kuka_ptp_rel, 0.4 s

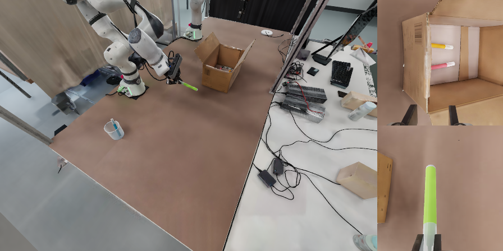R joints 7 -29 -20 -154 29 136 -32, 434 -535 267, 30 43 -85, 8 -90 -43, 14. L joints 11 -2 -31 -112 -33 118 -7, 525 222 385, 1 -53 -85, 2 -85 53, 34. Camera 846 -1152 849, -29 50 -82, 87 49 -1

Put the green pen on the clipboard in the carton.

R: PTP_REL {A1 6.69, A2 5.77, A3 0.22, A4 5.24, A5 3.06, A6 -0.47, A7 -12.49}
R: GRIP(0.0)
L: GRIP(34.7)
